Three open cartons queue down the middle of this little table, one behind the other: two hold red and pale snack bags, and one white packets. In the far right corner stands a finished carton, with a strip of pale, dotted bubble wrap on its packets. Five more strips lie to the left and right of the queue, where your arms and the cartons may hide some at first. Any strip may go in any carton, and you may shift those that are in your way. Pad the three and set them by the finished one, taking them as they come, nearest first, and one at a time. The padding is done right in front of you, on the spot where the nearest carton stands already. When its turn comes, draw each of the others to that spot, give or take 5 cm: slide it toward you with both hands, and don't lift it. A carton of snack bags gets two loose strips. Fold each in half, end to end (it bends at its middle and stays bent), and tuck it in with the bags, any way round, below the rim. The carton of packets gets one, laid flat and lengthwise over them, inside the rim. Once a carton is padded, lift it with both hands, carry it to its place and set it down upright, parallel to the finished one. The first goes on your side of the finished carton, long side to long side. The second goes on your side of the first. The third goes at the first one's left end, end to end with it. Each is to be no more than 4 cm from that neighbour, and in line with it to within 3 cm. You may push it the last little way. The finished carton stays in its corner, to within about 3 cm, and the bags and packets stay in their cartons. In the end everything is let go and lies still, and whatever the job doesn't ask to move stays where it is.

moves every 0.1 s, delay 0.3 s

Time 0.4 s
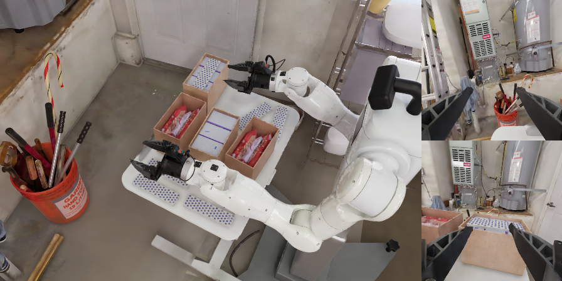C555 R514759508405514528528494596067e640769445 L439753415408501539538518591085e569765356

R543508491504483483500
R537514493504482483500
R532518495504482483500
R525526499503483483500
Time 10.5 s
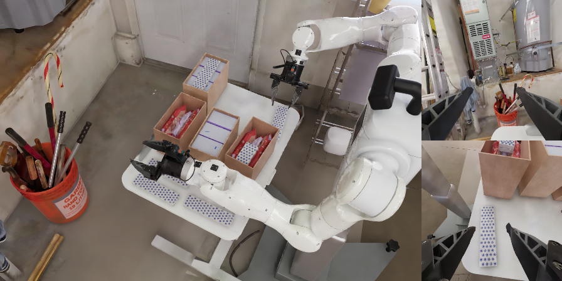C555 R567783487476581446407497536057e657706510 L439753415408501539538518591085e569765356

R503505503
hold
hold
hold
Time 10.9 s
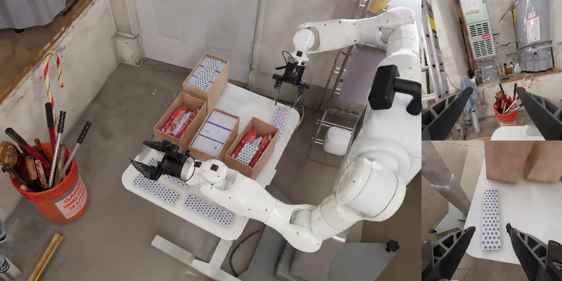C555 R571791494478581446406498535057e656708510 L439753415408501539538518591085e569765356

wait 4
R498508495500499500509
R496516490500499500509
R497522489499499500505
R498525492
R499523496
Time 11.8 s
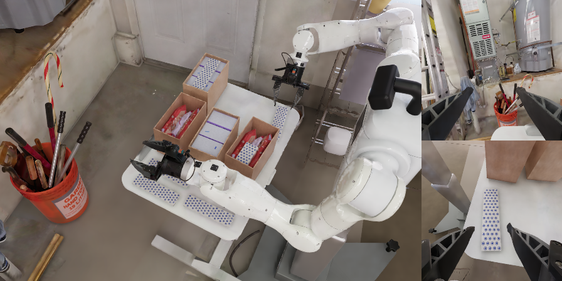C555 R570793493479581446406498534062e655708510 L439753415408501539538518591085e569765356

R500520497
R500511500
R501504500
hold
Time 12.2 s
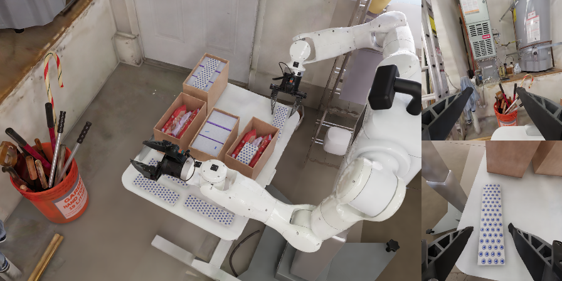C555 R569802490479581445406498533065e652712511 L439753415408501539538518591085e569765356

hold
R499500500500500500468
R499500500500500500468
R500500500500500500480
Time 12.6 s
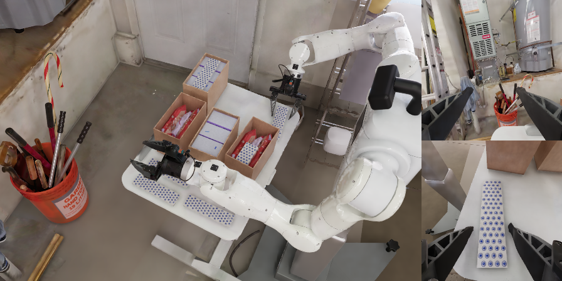C555 R570804490479581445406499533065e651713511 L439753415408501539538518591085e569765356

R500499500500500500489
R500500500500500500489
R500500500500500500489
R500491500
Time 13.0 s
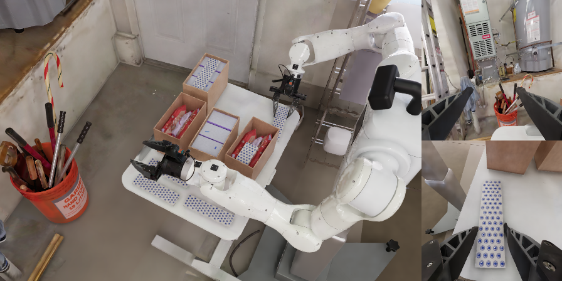C555 R570804490479581445406499534045e651713511 L439753415408501539538518591085e569765356

R500482500
R497466500500502501490
R496455500501504501490
R493446495501505501490
R490442488500506502490
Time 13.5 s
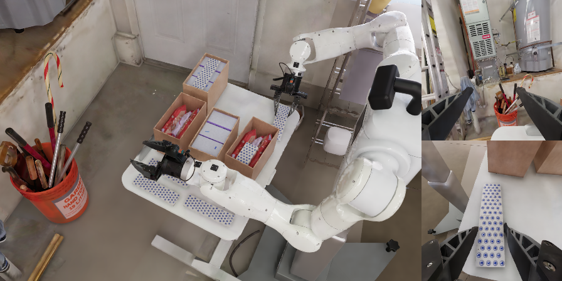C555 R570800489480581445406500534045e653711510 L439753415408501539538518591085e569765356

R485442481500507502490
R483445477501508501490
R483451476501507502490
R484456478500506502490
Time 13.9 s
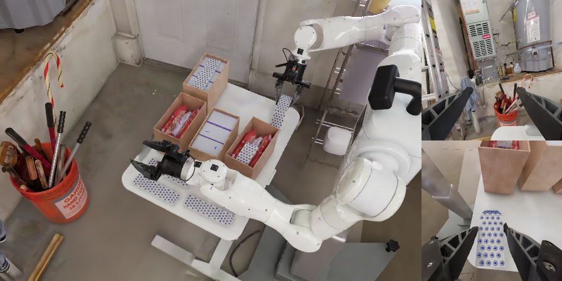C555 R568779486475581447410500543045e659705510 L439753415408501539538518591085e569765356

R488468484500504501490
R491476488501502502490
R496488494
R498494498
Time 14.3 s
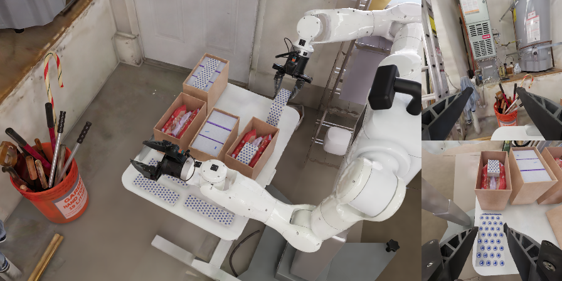C555 R562762477469581450415500552045e661702509 L439753415408501539538518591085e569765356

R499498500
R499498500
hold
hold
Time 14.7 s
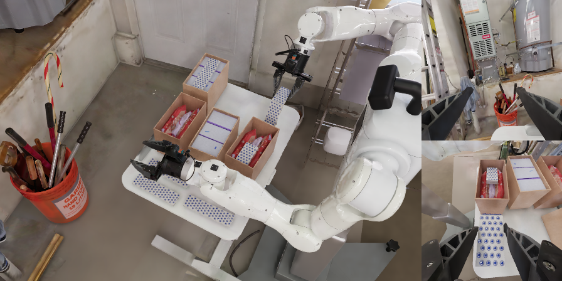C555 R560758475468581450415499553045e661702509 L439753415408501539538518591085e569765356

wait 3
R494500492 L506500497496504498460
R489500484 L512499495491507497460
R482499470 L519496489486512496460
R478499463 L525497488482515494460
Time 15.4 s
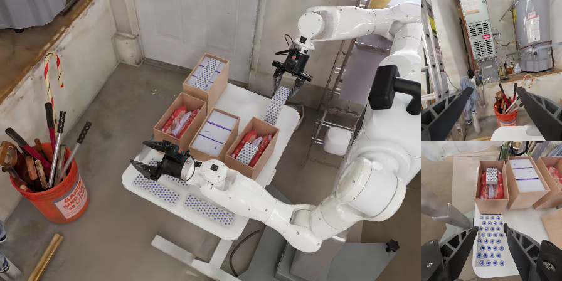C555 R560757475467581451416499553045e660702509 L440754415408502540540518590078e569765354

R476499458 L528495484480516493460
R477501459 L528494485480517493475
R477503460499499500490 L527494485479517494494
R478506461 L527495486479517494500
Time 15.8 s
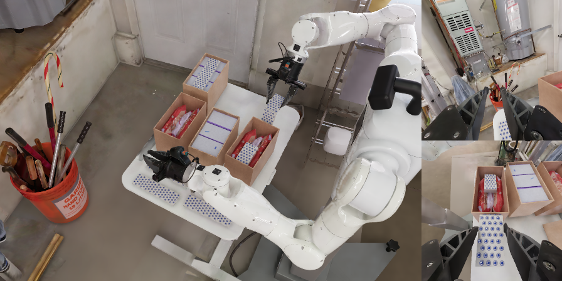C555 R552757464467581451416499554045e652706511 L448754412418520554557531576017e567763341

R479509462 L529495489480517494500
R480511462 L529495489480517494500
R485515470 L530497491479517494500
R490518478 L529497492479517494500
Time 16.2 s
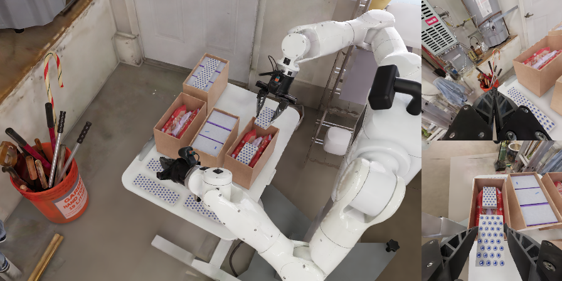C555 R543758449467581451416498554045e638712512 L460753407437545562577542548000e559753322

R497521491 L531498495479517494500
R501521498 L531498495480517494500
R505519505 L532498497480517494500
R507517509 L531498498480517494500
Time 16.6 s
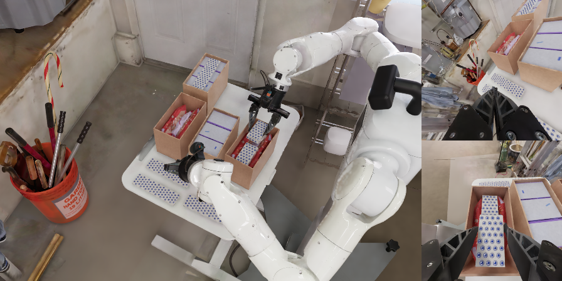C555 R537764439467580451416498554045e628717511 L474753403458569559590542514000e549737311

R506516508 L531498500480517494500
R504516505 L531498501480517494500
R502511502e501496501 L531499503480517494500e473456516
R502506501e500494502 L531499503481517494500e474440515
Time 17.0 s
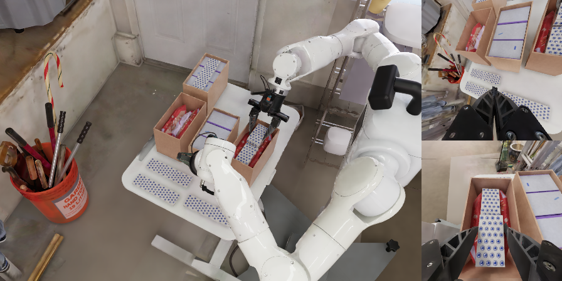C555 R538770441467580450415498553045e630719510 L488754402481588543593530480000e539723310

R501502501 L522498498483513496500
L515497497487510498500
L507497499494505499500
L500498499
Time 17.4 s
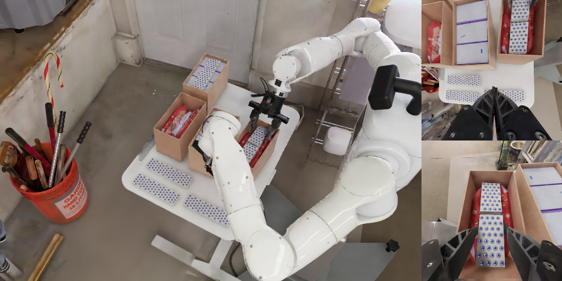C555 R539773442467580450416499554045e631718511 L502756403498598522588512453000e530709316

hold
hold
R500500500500500500514
R500500500500500500513
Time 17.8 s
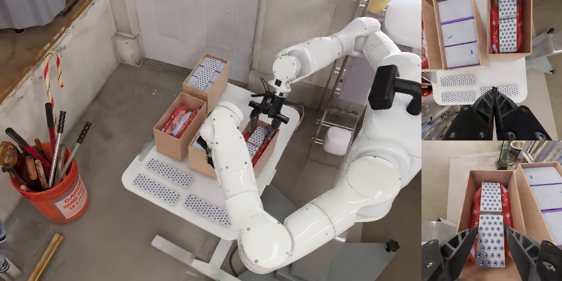C555 R539773442468581450416499553045e631718511 L505755402501599514585507447000e527700319

R500500500500500500510
hold
hold
hold
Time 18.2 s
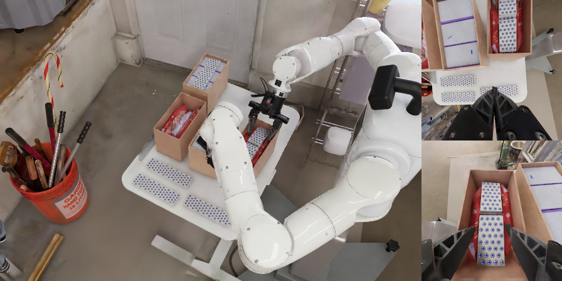C555 R539773442468581450416499553056e631718511 L505755402501599514585507447000e527700319

R501489502
R502478504
R506464513504501503500 L506502504504501501500
R510457520508501506500 L511503507508502502500e508494485
R518473530516501511500 L519506510513503503500e514498476
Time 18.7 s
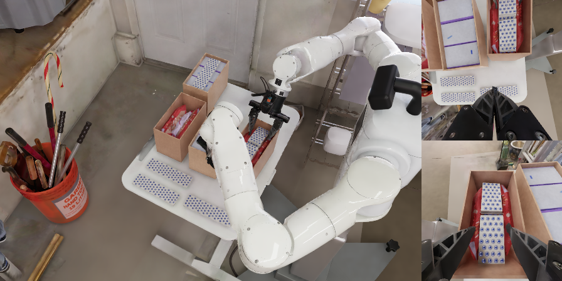C555 R539771442468581450416500554057e632716511 L505755402501599514585507447000e527700319

R523494537523502515500 L522507510516503505500
R524504529519502511500 L526509511517503504500
R521505518513501507500 L527510511517503503500
R511503509507501503500 L522508508513503502500
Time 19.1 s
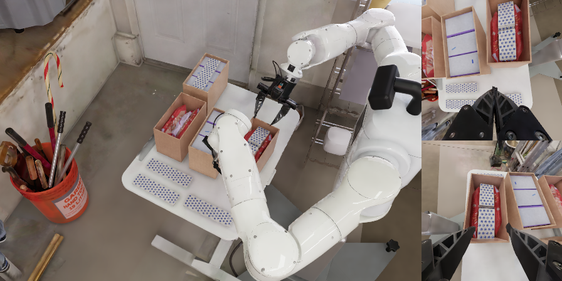C555 R544759452457584465418481554057e641709513 L509756406497596528583518447000e531700313

R506503501 L518507505510502502500
R502501499 L509504503505501501500
R501501498 L505503500
hold
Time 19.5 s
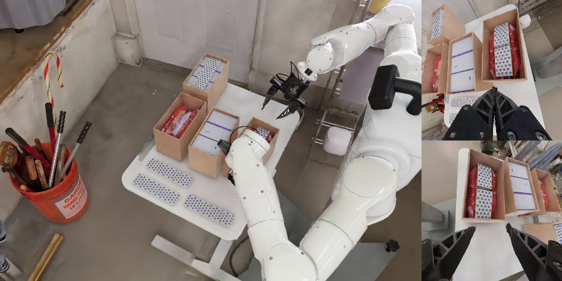C555 R550760459449584480422465551057e653705511 L518759411494587549579534449000e539702303

hold
hold
hold
hold
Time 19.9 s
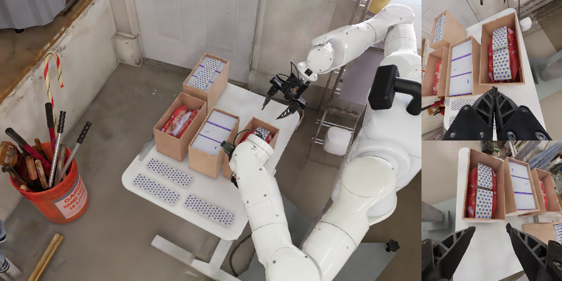C555 R550761459449584480422465551057e652705511 L520759411495586551579535449000e540703301

R500509497500500500460 L501509499
R499518495500499500460 L503519498
R501529494499499500460 L504530498
R500535496499500500475 L504535499
R500530495500500498489 L505529503
R498521491 L507520506
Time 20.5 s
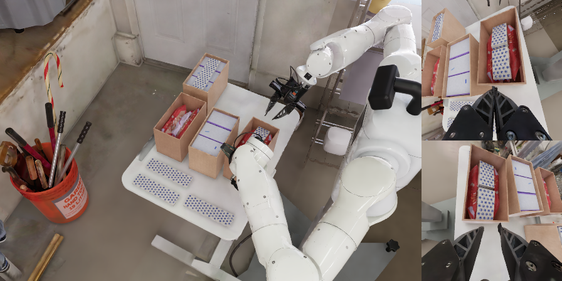C555 R549765458449583480422464550018e651707511 L520764411494586551579536450000e540704301

R495506491 L506507508
R496498490 L506499508
R496482491 L507483507
R497468491 L507469507
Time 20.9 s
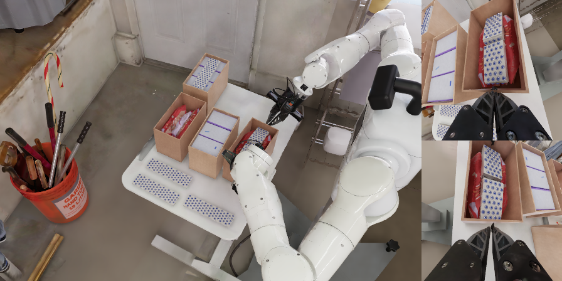C555 R548775456449584481422464550000e649710512 L521773412494586551579535450000e540706303

R495463493499498503500 L506465508503502500500
R496468492499498503500 L507470507503502500500
R498480492498497502500 L509482506502503500500
R498489492499497502500 L509491506502503500500
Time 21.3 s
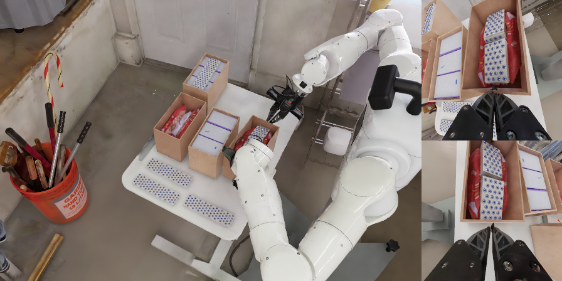C555 R548769456451585482422466552000e647710512 L520768412493587549580534451000e539706304

R499494491499497502500 L510496506502503499500
R499495491499497502500 L510497506502503499500
R499495491499497501500 L509497506501503499500
R499496491498497501500 L510497506501503499500
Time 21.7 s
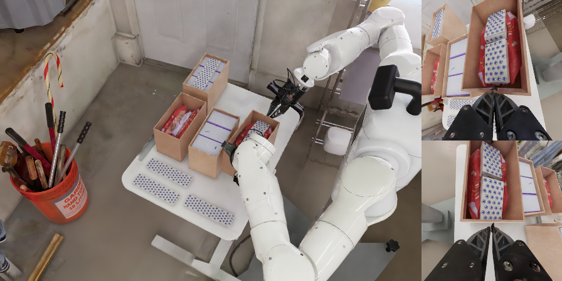C555 R548764456450585482422465552000e647708512 L520762413492586550580535452000e539704303

R499496491498498502500 L509497506502503499500
R499496492499498502500 L509497506502504499500
R500495491499497501500 L510497506502504499500
R500495491499497501500 L509497506502503499500
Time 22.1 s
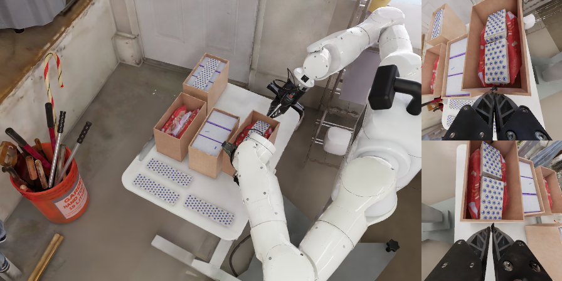C555 R548764456450585482422465552000e647708512 L520762413492587549581535452000e539704303

R503495500499496501500 L514498515
R506496510499496501500 L519498524502502499500
R512497527499496501500 L529498539502502499500
R517498537499495501500 L536498548502501499500
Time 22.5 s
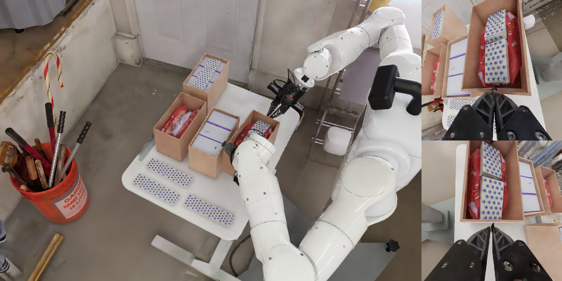C555 R548764457450585482422465552000e648708512 L520762413491586550581535452000e538705304

R520498545499496501500 L542498554502502499500
R521498546499496501500 L543498555502502498500
R522498546499496501500 L543498557502502498500
R522499542498494501500 L537497556501501501500e473447574
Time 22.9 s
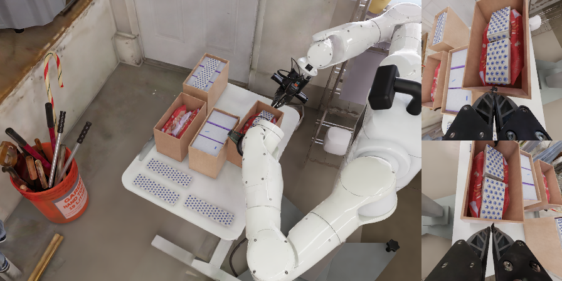C555 R554764470451585479420465548000e661702509 L526763426488586549583536457000e530708316

R519500542498494500500 L531496558500500503500e483459579
R515500543498495500500 L527496560501500503500e493475577
R499500544498496501500 L511495561503500502500
R486501542498496501500 L498496560504500500500
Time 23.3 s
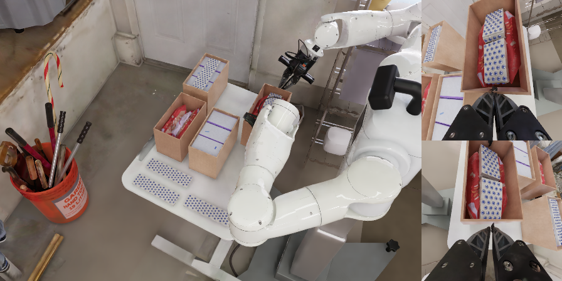C555 R562764492451584478418464544000e672696504 L539764445490587548585533459000e521700340

R467501534498496501500 L478496552504499500500
R454500527498497501500 L466496545504500500500e507473529
R444498518498497502500 L455496538503500501500e508470524
R442497514498497503500 L451494535503501502500
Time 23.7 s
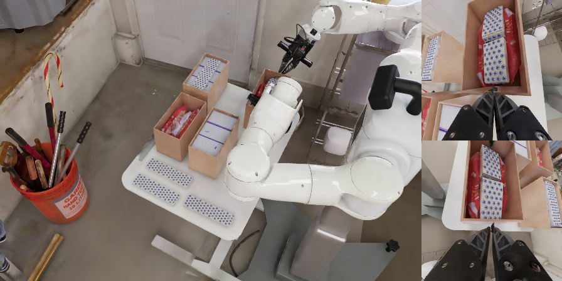C555 R563765513453585476416465541000e668698506 L541766466487587547585534460000e520694363

R444499512498497503500 L454497532503501501500
R446501511498498502500e444524503 L458499531503501500500
R463509503498498502500e462521500 L476508523503502500500
R478517494497498503500 L492517514
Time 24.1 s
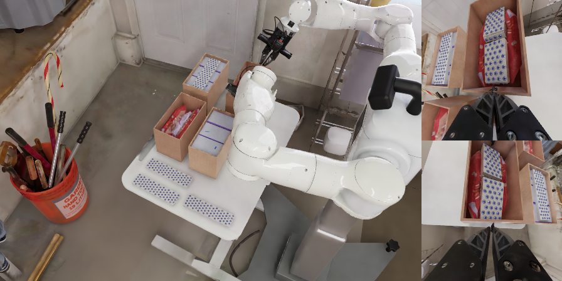C555 R544767525454585476415465540000e650706512 L522767478486587547586534462000e522687372

R492520491498498501500 L508519510502502499500
R494514490498498501500 L510513508
R496507494498498501500 L508504504502503499500
R498503497498497501500 L505502499502503499500
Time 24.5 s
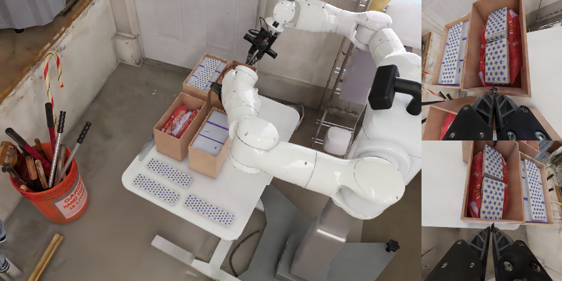C555 R534773529453585476416465540000e637713512 L510773483485586548586536463000e524689377

R499496499498498501500 L503497494
R502491503 L502492492
R502475505 L500475494
R501461506 L499462497
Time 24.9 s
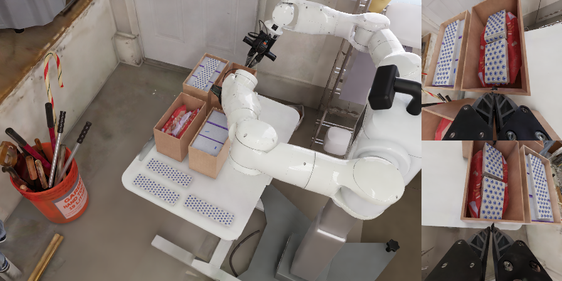C555 R534776530453584475415465539000e636713512 L511775483486586550585536462000e523690377

R499460506 L498462500
R499467504 L499470500
R500482502 L499485499
R499491501 L500493500
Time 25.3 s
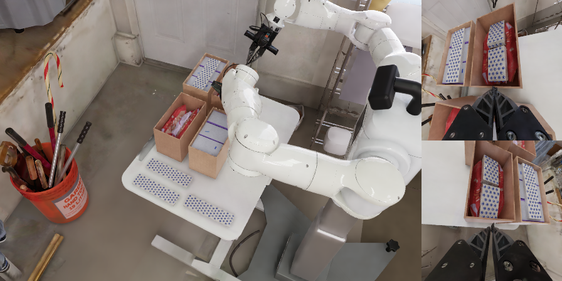C555 R535767531454584473415466539000e636712512 L512765481487586550585536461000e523686374

R500497501
R500498501
R500498501
hold
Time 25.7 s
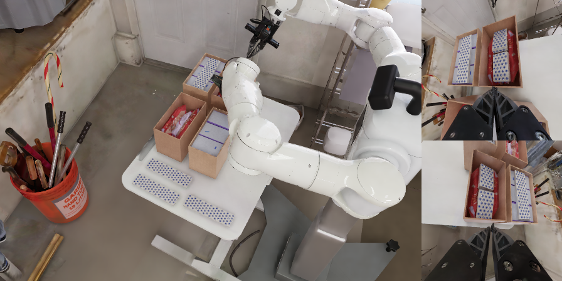C555 R534761531453584473415465539000e636710513 L512760481487585550585536461000e523682372

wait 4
R495500491 L495500491
R491499482501500500500 L490500482
R485499468502500500500 L483499470
R482501460503500499500 L480499462
R479502451503500498500 L475499453
R475502445503500498500 L473499447500501500500
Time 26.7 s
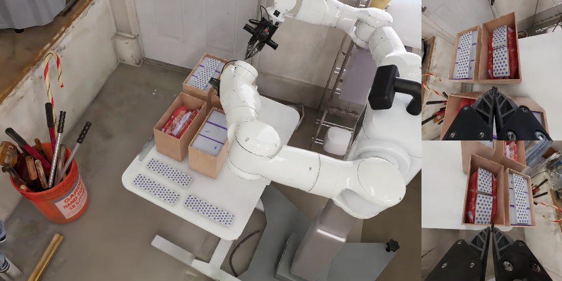C555 R532760527452584475416464540000e636710513 L509759476487585550585536461000e522681367

R473500441503500499500 L471498445
R473499441503500499500 L470498444e503504450
R474499442503500499500 L471498445e506507452
R473499441503500499500 L472498446
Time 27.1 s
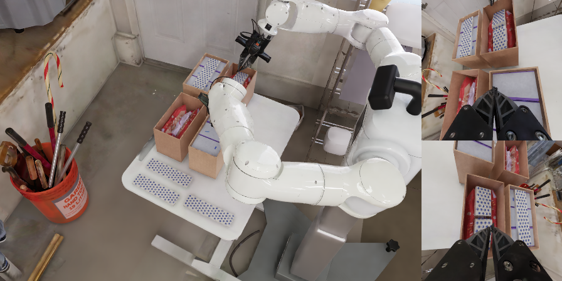C555 R523760509454586480416465541000e632711512 L500759457488585551585536460000e521679351

R476499448503500499500 L476499452500500500500
R479499454503499499500 L478498458
R484499466 L483499468
R488499472501499499500 L486499475
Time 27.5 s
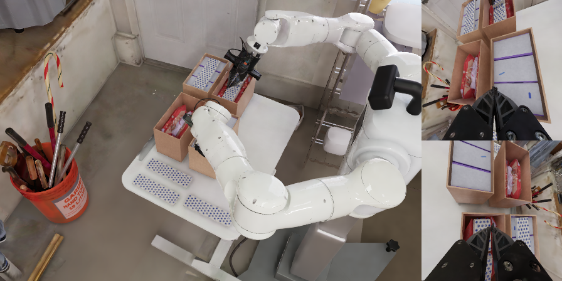C555 R513760488455588484416465542000e620713510 L488758435488585551584536460000e523680333

R494500486 L492500487
R498501494 L496500495e500505496
Le499505499
hold
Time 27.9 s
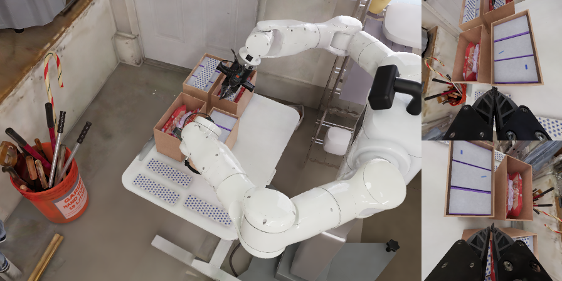C555 R507759475456589486416465541000e611713508 L483758423488585551584536460000e526681324

hold
hold
hold
hold
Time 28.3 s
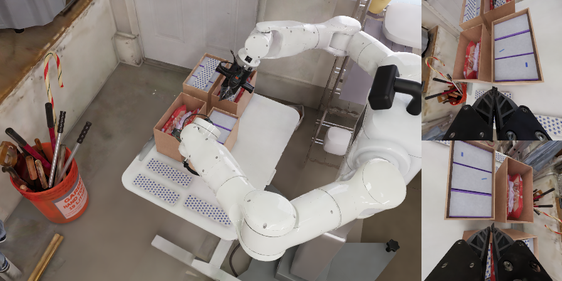C555 R507759474456589486416465541000e610714507 L482758423488585551584536460000e526682324

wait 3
R499510499 L501510503
R498520499 L502520505
R499532498 L503531504
R500537498 L502537502
R501526498 L502527500
R501525497 L503526500
R498529497 L500529502
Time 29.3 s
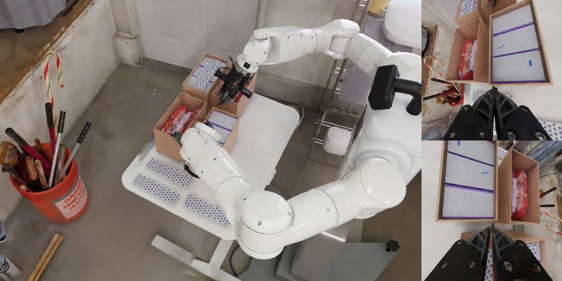C555 R505767474455588487416464541000e610717506 L482766424487585551584537460000e525685325

R499525492 L504525505
R498513488 L507513509
R499501486 L510502509e499506502
R504500484 L514500507e500506498
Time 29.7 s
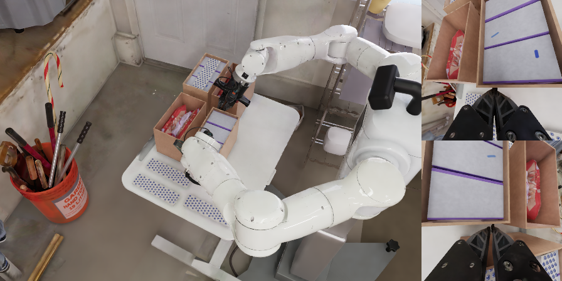C555 R505778474456589487416464541000e610721505 L482776425487585551584536460000e523688328

R517500479 L526499501
R528500475 L537499496501503498500
R534500473498497500500 L542499493501504498500
R535500472498497500500 L542499493502504498500
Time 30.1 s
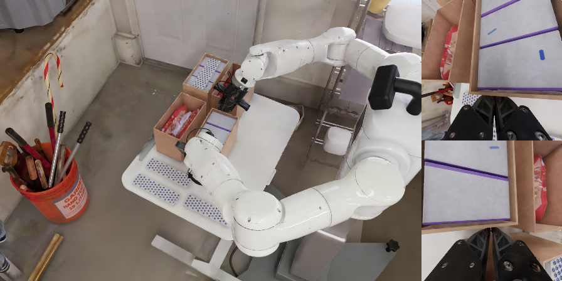C555 R506779472456589489417464543000e611722505 L484779425485586549585537462000e523691328

R535499472498497500500 L543498493502503498500
R535499472498497500500 L543498493502503499500
R535499472498497500500e522508501 L543498493502503499500
R534499473498497500500e522508501 L542497493502503498500
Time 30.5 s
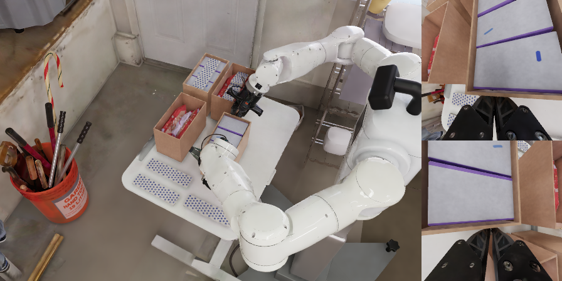C555 R518780467456589490417464543000e619723507 L496779419486586549585536461000e527691320

R522498478497497500500 L529497498502503498500e508507487
R520498481498497500500 L526497499502503499500e508507488
R521498482498497501500 L526496498502503499500
R517498484498497501500 L523497500502503499500
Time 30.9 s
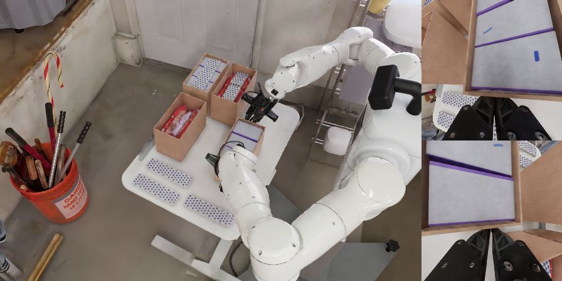C555 R530781461456589490417464543000e627725508 L508780414486586548585536461000e531692312

R511497493498497500500 L511495498502503499500
R508496500 L504494496502502499500
R506496503 L500495495
R504489505 L499489496
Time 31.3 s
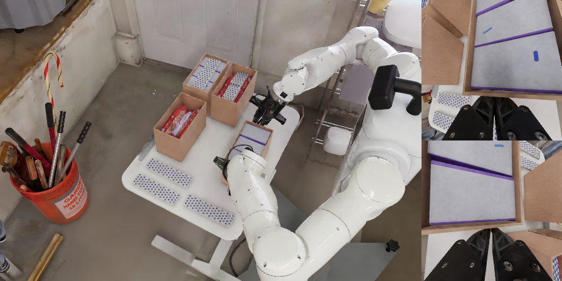C555 R536781458456589489417464543000e632725509 L514780411487586549584535460000e534693308

R503482504 L499482496
R500484503 L499485500
R499492501 L499493501
R500498500
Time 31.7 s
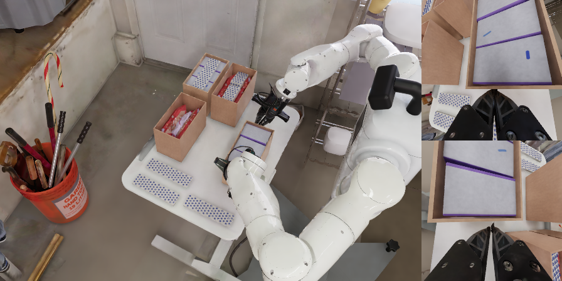C555 R539778459457589487416465541000e635723509 L514777409489586550584535459000e537693305

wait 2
R499488504 L499499494501495499540
R498478509 L496498488502490498540
R506466512497499503500 L492498479504482497540
R517461510493498505500 L490498473506477496537
